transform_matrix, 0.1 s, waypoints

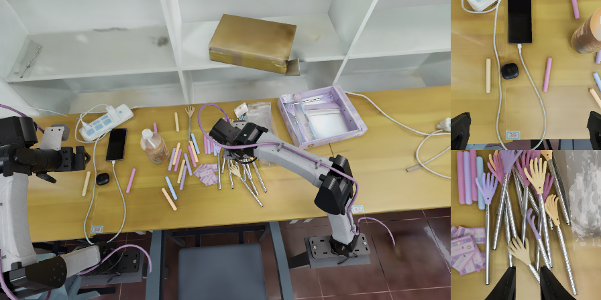R 333 -74 185, 44 -2 -90, 0 -100 2, 18. L 274 440 313, 46 0 -89, -1 -100 0, 90. Camera -85 -15 974, 47 -1 -88, -7 -100 -2
right matrix: 0.900 0.003 0.437 0.333 0.013 -1.000 -0.020 -0.074 0.437 0.024 -0.899 0.185; gripper: 0.018
left matrix: 0.888 -0.009 0.459 0.274 -0.009 -1.000 -0.002 0.440 0.459 -0.002 -0.888 0.313; gripper: 0.090

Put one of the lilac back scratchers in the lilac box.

right matrix: 0.871 -0.123 0.476 0.356 -0.097 -0.992 -0.080 -0.035 0.483 0.024 -0.876 0.135; gripper: 0.017
